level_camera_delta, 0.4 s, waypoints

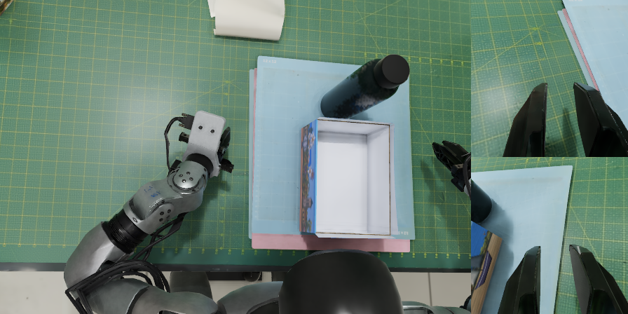R 526 769 132, -29 62 73, 95 27 15, 21. L 100 796 157, 41 60 69, 91 -23 -34, 20. Camera 858, 16 98 13, 99 -16 0

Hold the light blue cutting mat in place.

R500527519493503500499 L530511513496501500501
